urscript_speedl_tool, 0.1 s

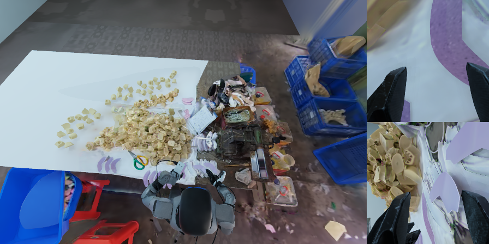R 176 1059 160, -50 37 78, 29 92 -25, 44. L -28 1078 160, 20 91 37, 87 1 -49, 48. Camera 1109, 0 89 46, 100 0 0

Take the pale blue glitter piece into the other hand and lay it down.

speedl(in_tool([-0.004, 0.012, -0.028, 0.00, 0.00, 0.00]), a=5) # right
rq_move(115) # right
speedl(in_tool([0.022, 0.008, 0.014, 0.01, -0.02, -0.04]), a=5) # left
rq_move(102) # left
